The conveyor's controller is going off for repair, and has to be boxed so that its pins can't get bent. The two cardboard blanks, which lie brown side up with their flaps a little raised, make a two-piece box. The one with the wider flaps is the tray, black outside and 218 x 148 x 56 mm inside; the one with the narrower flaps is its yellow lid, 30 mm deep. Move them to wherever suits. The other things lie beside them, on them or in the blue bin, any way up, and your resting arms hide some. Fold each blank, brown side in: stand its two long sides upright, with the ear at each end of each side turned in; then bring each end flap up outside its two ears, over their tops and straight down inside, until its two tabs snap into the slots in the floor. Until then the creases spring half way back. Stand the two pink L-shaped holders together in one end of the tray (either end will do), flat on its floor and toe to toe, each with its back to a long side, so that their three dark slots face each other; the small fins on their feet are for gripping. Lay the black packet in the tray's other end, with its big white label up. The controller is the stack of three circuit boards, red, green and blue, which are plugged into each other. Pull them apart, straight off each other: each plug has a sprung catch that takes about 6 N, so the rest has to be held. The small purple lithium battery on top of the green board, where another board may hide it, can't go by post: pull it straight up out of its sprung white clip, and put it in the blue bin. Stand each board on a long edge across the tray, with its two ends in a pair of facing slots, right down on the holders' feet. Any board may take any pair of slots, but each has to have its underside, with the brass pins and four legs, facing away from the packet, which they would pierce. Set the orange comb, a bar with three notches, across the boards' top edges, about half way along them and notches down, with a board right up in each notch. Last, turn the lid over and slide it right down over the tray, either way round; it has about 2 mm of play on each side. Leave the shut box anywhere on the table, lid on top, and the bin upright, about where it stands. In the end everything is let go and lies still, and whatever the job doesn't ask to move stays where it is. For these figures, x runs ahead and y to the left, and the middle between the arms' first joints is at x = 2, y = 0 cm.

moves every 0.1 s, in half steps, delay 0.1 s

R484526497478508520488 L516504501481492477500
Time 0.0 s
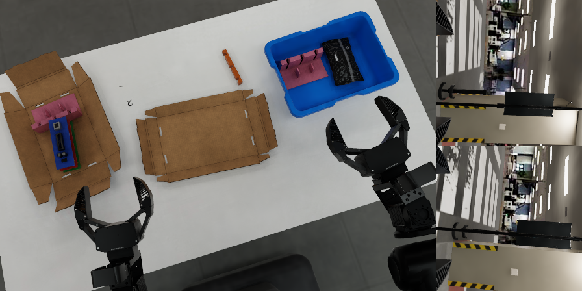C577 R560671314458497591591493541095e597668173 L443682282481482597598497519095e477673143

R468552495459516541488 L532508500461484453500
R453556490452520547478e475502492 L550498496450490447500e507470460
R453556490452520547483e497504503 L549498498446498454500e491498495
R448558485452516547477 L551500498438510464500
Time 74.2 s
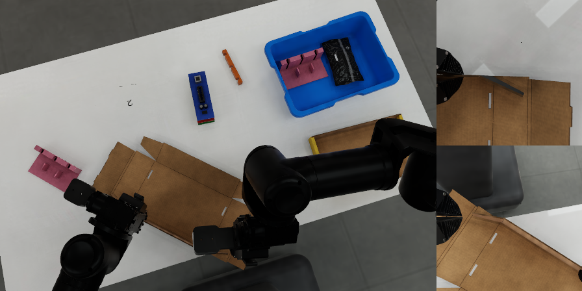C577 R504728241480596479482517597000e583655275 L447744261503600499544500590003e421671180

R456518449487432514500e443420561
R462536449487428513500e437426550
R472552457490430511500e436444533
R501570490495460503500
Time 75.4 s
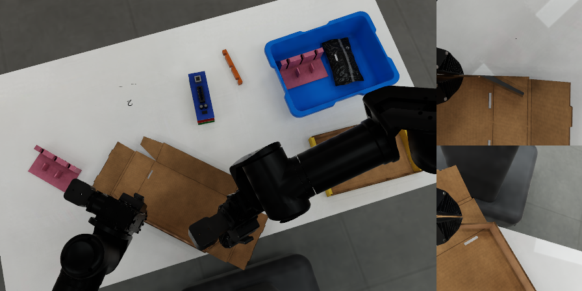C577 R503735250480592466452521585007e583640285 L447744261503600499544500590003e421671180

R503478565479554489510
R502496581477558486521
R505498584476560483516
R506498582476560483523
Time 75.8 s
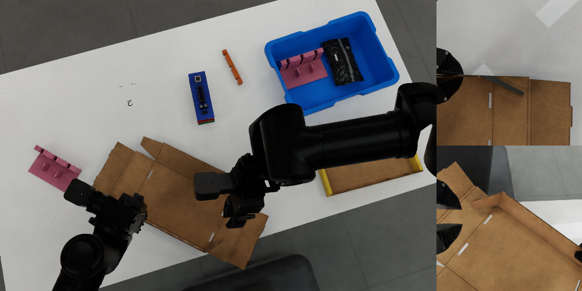C577 R504732260476588459485538591021e589643283 L447744261503600499544500590003e421671180

R507500585476560483516
R508500583474560483523
R506500582476558483516
R502510577477556486521
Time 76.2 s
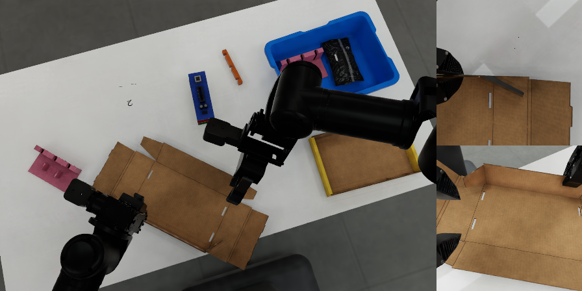C577 R506731278467583455532555577049e588645281 L447744261503600499544500590003e421671180

R503522573475554485515
R502550539484532490510
R498572512495512496500
R493576483
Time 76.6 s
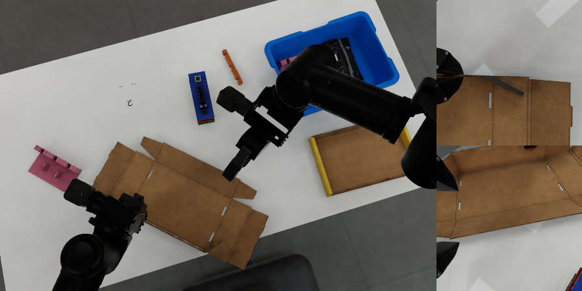C577 R506740287461580455552559561063e582648281 L447744261503600499544500590003e421671180

R494572481
R496542488
R500514494
hold
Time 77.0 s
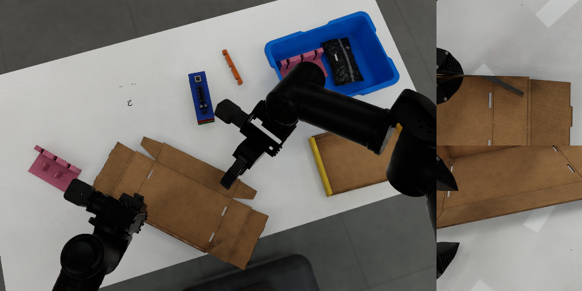C577 R505749285462580455553559561063e579652279 L447744261503600499544500590003e421671180

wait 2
R491498484
R483494469
R482484460
R484478465
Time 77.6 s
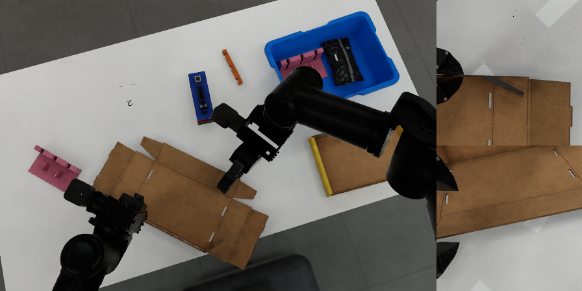C577 R503748281462581455553559561063e579653278 L447744261503600499544500590003e421671180

R482468464
R482464460
R481472458
R476480452
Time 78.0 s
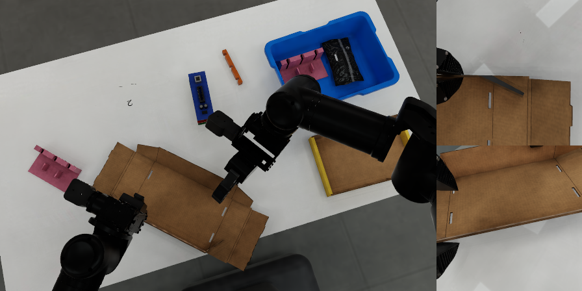C577 R499741274462581456553558561064e584655276 L447744260503600499544500590003e421671180

R510492465499508502500
R544500483499520502500e580506476
R559508493499540497500e612510456
R548506489498554499500
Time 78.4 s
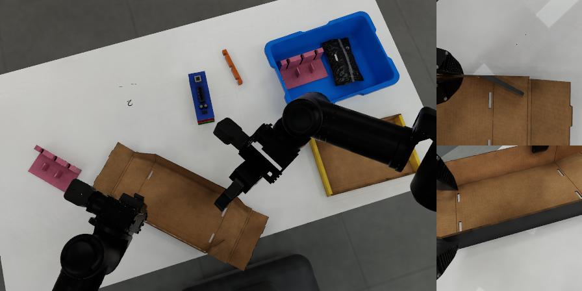C577 R504741271455581463563558552064e596657270 L447744260503600499544500590003e421671180

R513496479497554501500
R482488479498550499500
R460480480499542502500
R465486486499536502500
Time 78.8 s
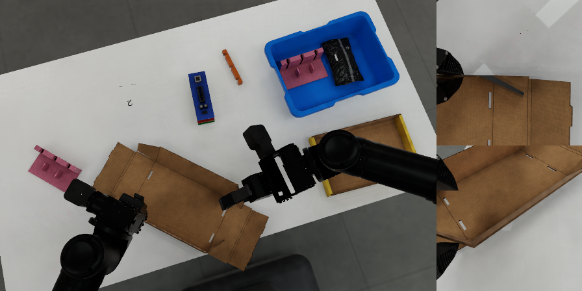C577 R504740270446582480577558528064e610660260 L447744260503600499544500590003e421671180

R498464482497494501500
R527442475497454501500
R544438500508444503500
R549450500510444501500
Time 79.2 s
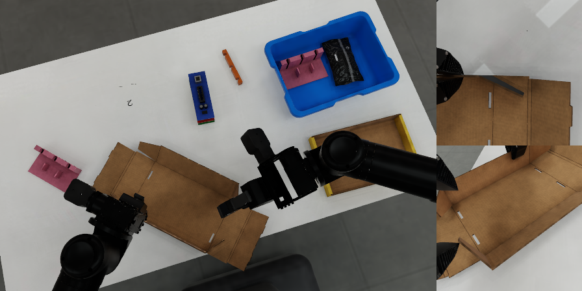C577 R506730265448581471570559540064e612658261 L447744260503600499544500590003e421671180

R549484500526454505506e511480510
R544514507540462512506e534492480
R546526490542466514511
R543526491544466515508
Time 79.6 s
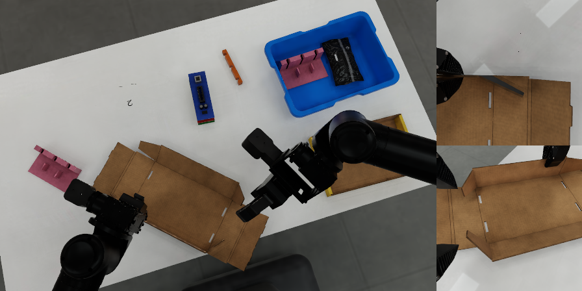C577 R516731267452585478550547573070e617653262 L447744260503600499544500590003e421671180

R544526489544466515511
R543528485544466515508
R544530481542466514511
R546532477540466513508
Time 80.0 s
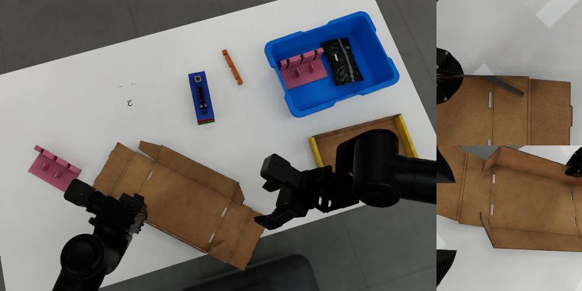C577 R524737268446584495525522594082e628647254 L447744260503600499544500590003e421671180

R547534480542466514510
R549536479542466512508
R534526482521482505505
R518516485
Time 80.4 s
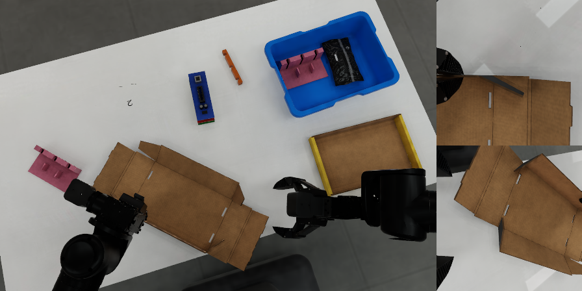C577 R532742265439579505504497600092e635642248 L447744260503600499544500590003e421671180

R501502498
hold
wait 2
R495538503501504517500
R487576506500508536500
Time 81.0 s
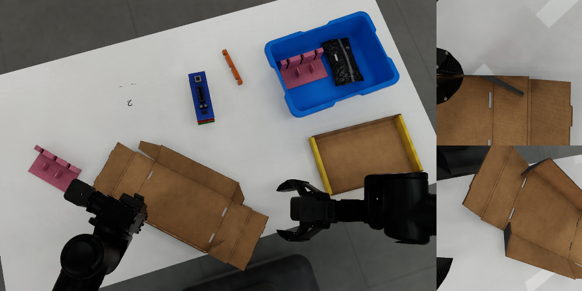C577 R529743266433574506505496600092e634644247 L447744260503600499544500590003e421671180

R477574511497504522500
R454542524
R428500539498486499500
R437490536494474494500
